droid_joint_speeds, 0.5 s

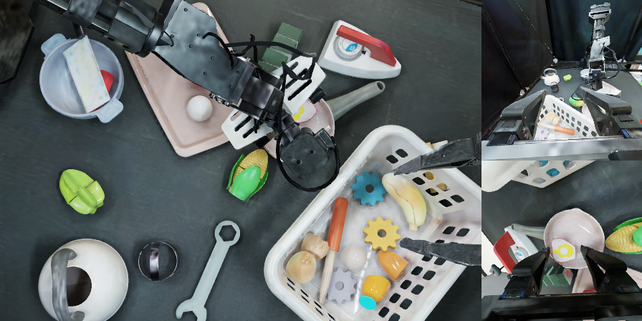R joints -2 25 7 17 34 26, -32 49 36, -15 40 -91, 75 -55 -37, 59. L joints 8 -50 71 -33 -19 35, 83 179 251, 31 -95 -10, -95 -30 -8, 62. Camera 161 27 756, -14 -4 -99, -30 95 0

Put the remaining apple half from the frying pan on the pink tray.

[0.00, 0.01, 0.00, 0.00, -0.01, -0.01, 0.06, 0.00, 0.00, 0.00, 0.00, 0.00, 0.00, 0.01]
